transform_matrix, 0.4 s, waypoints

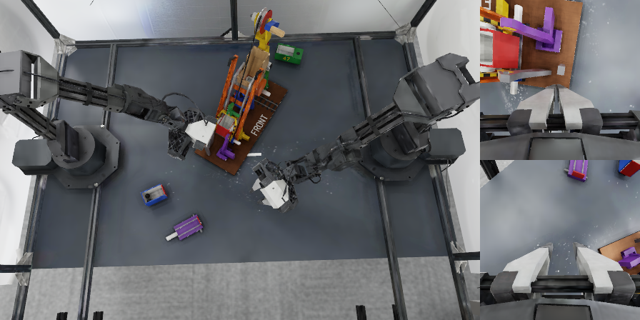R -137 -54 61, -23 66 -71, 77 57 29, 31. L 29 123 47, -9 -33 -94, -91 40 -6, 1. Camera -319 -13 968, 30 1 -95, -2 -100 -1
right matrix: -0.601 0.766 -0.229 -0.137 0.478 0.574 0.665 -0.054 0.641 0.289 -0.711 0.061; gripper: 0.031
left matrix: -0.399 -0.913 -0.089 0.029 -0.852 0.404 -0.331 0.123 0.338 -0.056 -0.939 0.047; gripper: 0.001

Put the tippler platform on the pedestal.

right matrix: -0.331 0.927 -0.175 -0.140 0.520 0.333 0.787 -0.026 0.788 0.170 -0.592 0.077; gripper: 0.032
left matrix: -0.397 -0.914 -0.088 0.029 -0.853 0.403 -0.333 0.123 0.339 -0.057 -0.939 0.047
